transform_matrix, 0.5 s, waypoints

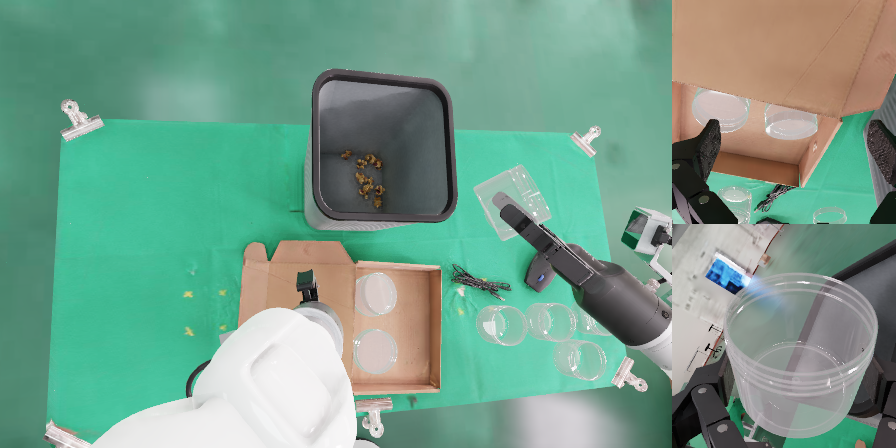R 562 -130 374, 69 72 -6, 39 -44 -81, 80. L 422 83 191, 4 -23 -97, 99 17 0, 97. Camera 459 197 850, 16 -22 -96, -6 -98 21
right matrix: 0.615 0.387 0.687 0.562 -0.533 -0.439 0.724 -0.130 0.582 -0.811 -0.064 0.374; gripper: 0.080
left matrix: -0.167 0.985 0.040 0.422 0.958 0.172 -0.231 0.083 -0.235 0.000 -0.972 0.191; gripper: 0.097

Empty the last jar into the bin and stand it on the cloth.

right matrix: 0.552 0.417 0.722 0.528 -0.507 -0.519 0.688 -0.175 0.662 -0.746 -0.075 0.345; gripper: 0.062
left matrix: -0.166 0.985 0.040 0.422 0.958 0.170 -0.231 0.083 -0.234 0.000 -0.972 0.192
